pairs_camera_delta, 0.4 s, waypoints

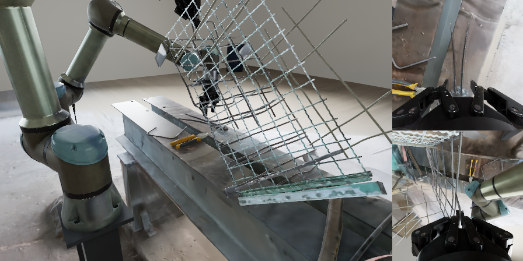R 4 -404 927, 50 72 48, -65 -5 76, 7. L 67 -92 1244, -1 92 39, 63 -30 72, 63. Camera 472, 0 -92 -39

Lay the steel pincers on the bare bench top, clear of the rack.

R: grip=-7 | L: position x=+4 y=+8 z=+1 rotation rx=+0.1 ry=+0.1 rz=+0.0 grip=+1
